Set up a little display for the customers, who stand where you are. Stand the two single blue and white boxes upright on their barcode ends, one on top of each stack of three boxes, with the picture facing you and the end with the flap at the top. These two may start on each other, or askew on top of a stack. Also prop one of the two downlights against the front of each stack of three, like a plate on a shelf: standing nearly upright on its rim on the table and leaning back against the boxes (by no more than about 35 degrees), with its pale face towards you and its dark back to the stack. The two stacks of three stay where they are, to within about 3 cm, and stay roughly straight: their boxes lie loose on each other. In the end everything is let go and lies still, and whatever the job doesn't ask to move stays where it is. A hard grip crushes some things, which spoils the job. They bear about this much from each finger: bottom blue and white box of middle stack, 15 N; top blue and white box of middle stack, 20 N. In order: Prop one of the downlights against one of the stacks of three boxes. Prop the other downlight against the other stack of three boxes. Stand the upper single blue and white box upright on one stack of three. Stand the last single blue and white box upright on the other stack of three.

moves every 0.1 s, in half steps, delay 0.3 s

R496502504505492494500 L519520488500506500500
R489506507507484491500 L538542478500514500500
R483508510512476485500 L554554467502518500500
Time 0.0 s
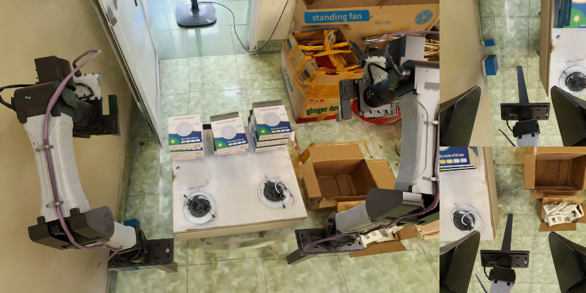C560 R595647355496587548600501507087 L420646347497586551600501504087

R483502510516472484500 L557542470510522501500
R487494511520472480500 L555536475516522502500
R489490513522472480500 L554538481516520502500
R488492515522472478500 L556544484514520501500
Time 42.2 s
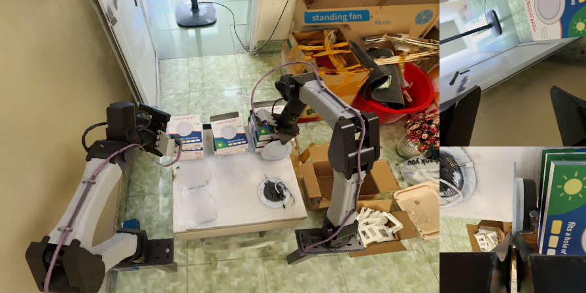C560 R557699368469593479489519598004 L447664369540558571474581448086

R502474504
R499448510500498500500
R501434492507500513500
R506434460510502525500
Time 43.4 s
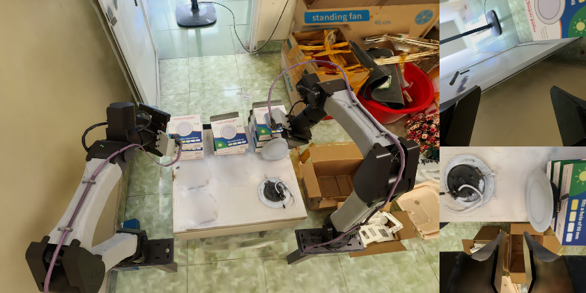C560 R558687356453588493491503599022 L447664369540558571474581448086

R486534460512506503500
R490546441508506503500
R491536453508506503500
R491530465510506503500
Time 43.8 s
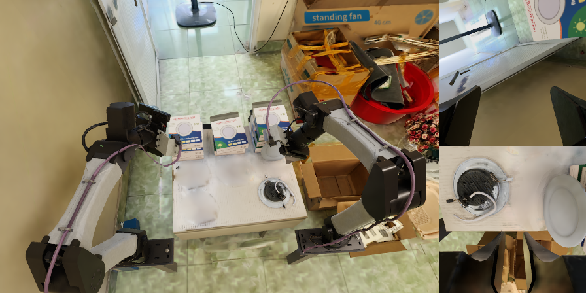C560 R556695347453588493491504600022 L447664369540558571474581448086

R491526473510506503500
R493528473510504501500
R495524473508504501500
R496520479508504501500
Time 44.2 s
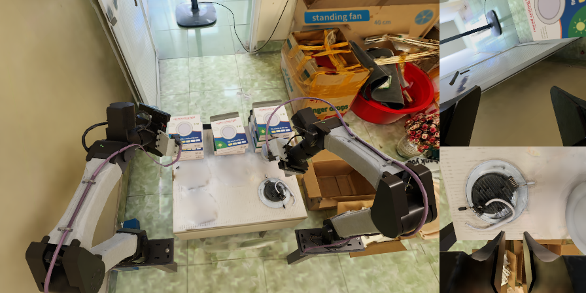C560 R555702338452587493492504600022 L447664369540558571474581448087

R498516484508504501500
R499514486508504499500
R499514486506504499500
R500514484506502499500
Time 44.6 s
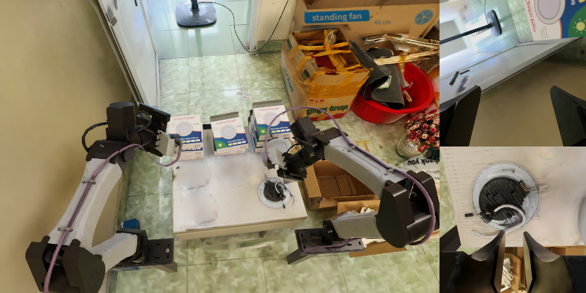C560 R555705334451587494493503600022 L447664369540558571474581448087

R502516484506502499500
R503512486506502499500
R503508492508502499500
R502504496508502499500
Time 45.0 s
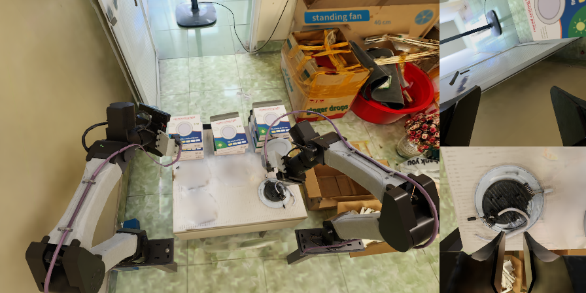C560 R554707332451587494494503600022 L447664369540558571474581448087

R503504494506502499500
R505506494506502497500
R505506494506502497500
R505506494506502497500
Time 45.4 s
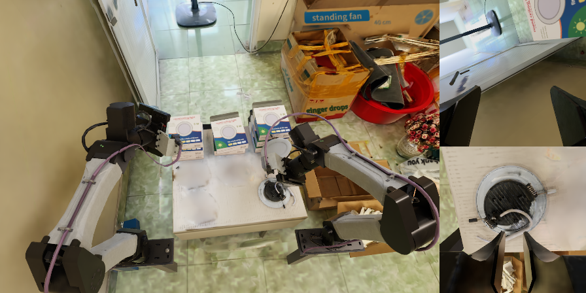C560 R554708331450587495494503600022 L447664369540558571474581448087

R505506494506502497500
R507506495506502497500
R507506495506500497500
R507506495506500497500
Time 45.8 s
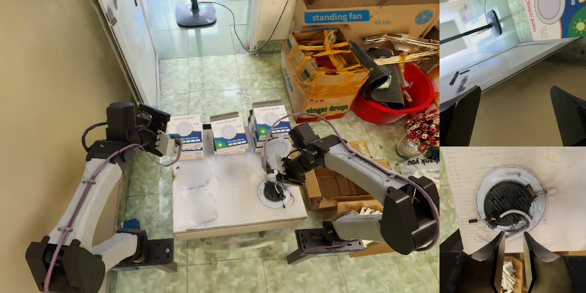C560 R554708331450587495495503600022 L447664369540558571474581448087

R507506495506500497500
R507506495506500497500
R507506495506500497500
R504504496504502496500
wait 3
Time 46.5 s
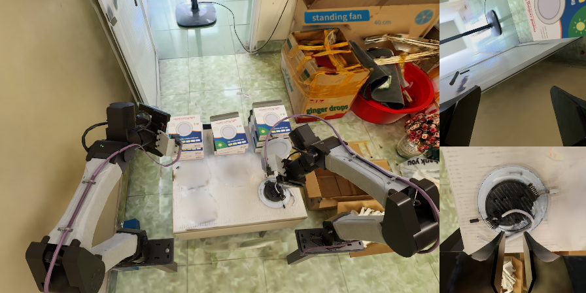C560 R554708331450587496494502600022 L447664369540558571474581448087

hold
hold
hold
hold
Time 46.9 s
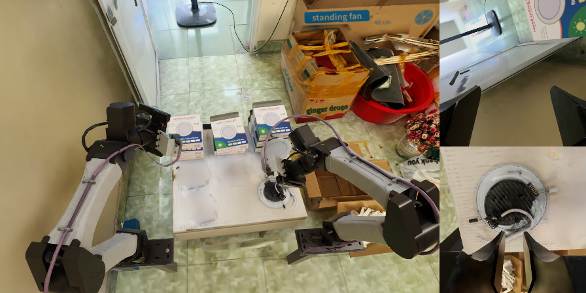C560 R554708331451587497495501600022 L447664369540558571474581448087

hold
R494502497500498500540
R488504497500498500540
R482506494500500500540
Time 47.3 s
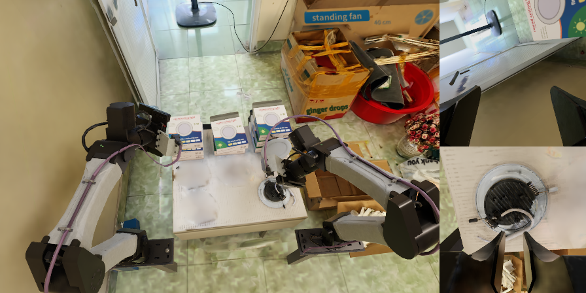C560 R554708331452587497496500600022 L447664369540558571474581448087

R480508496500502500525
R480508498500502500518
R480508500500502500505
R480510500
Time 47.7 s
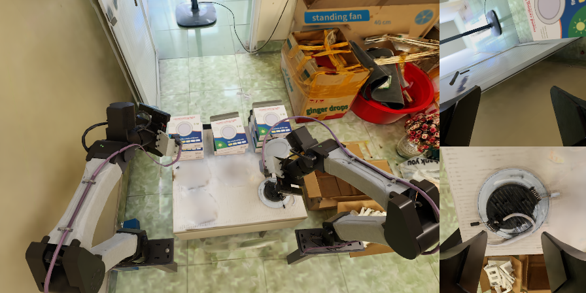C560 R552709330452587497494500600075 L447664369540558571474581448087

R480512500
R488528501
R494538503
R500546504
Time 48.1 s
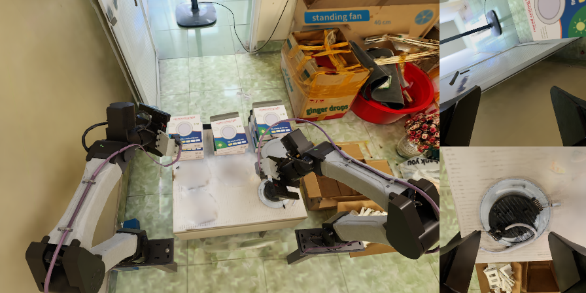C560 R549710329451587497494499600086 L447664369540558571474581448087

R499538506
R495530508
R495526508
R497526506
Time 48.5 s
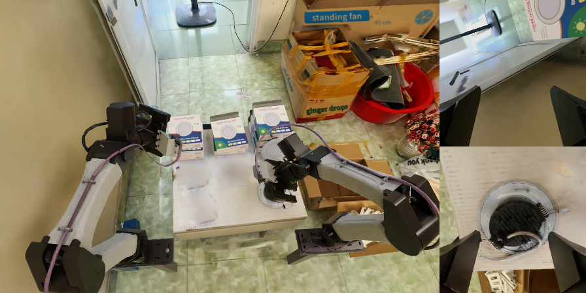C560 R548714328452587497494500600086 L447664369540558571474581448087

R497526506
R498526504
R500526504
R500520504
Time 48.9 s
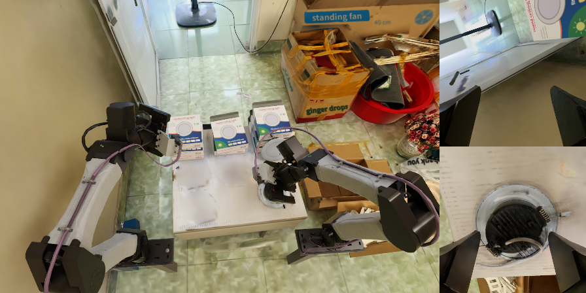C560 R548718328451587498495500600086 L447664369540558571474581448087

R500514504
R500510504
R500510502
R500510500
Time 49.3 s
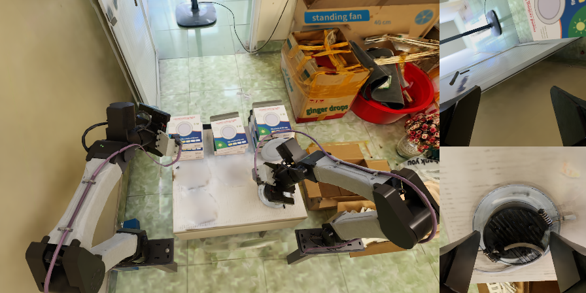C560 R548720329451587498495499600086 L447664369540558571474581448087

R502508500
R502506500
R502506500
R502506498
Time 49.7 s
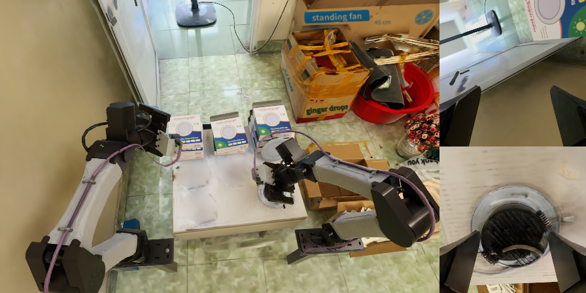C560 R548721329451587498495499600086 L447664369540558571474581448087

R502506498
R502506498
R502506500
R502506500
R502504500
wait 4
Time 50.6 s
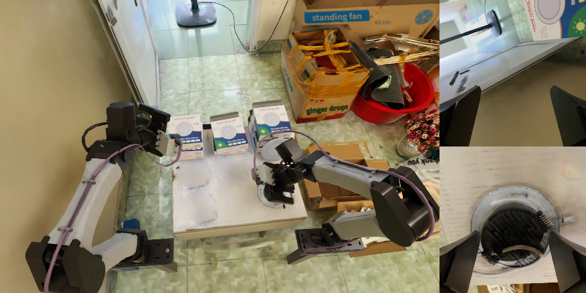C560 R548721329451587498495500600086 L447664369540558571474581448087

hold
hold
hold
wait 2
R500500500500500500460
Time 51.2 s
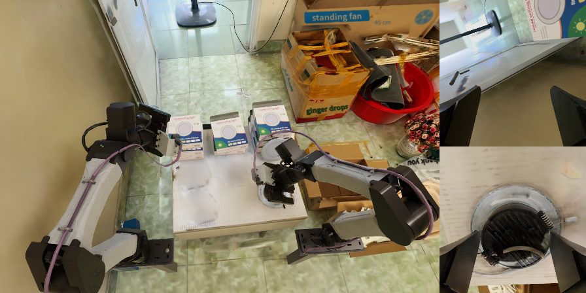C560 R548721329452588497495500600086 L447664369540558571474581448087

R500500500500500500460
R500500498500500500460
R500500498500500500460
R500500498500500500460
hold
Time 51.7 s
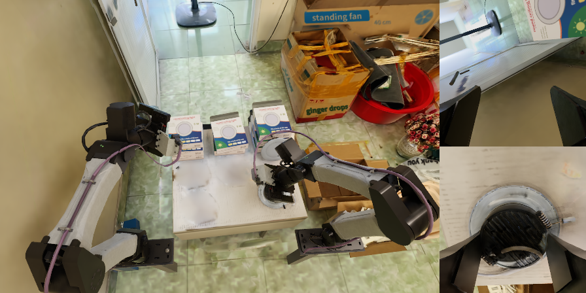C560 R548721329452588497495500600075 L447664369540558571474581448087

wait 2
R502476500 L500500500500500500462
R502450500 L500500500500500500462
R500424502 L500500500500500500477
R495404506
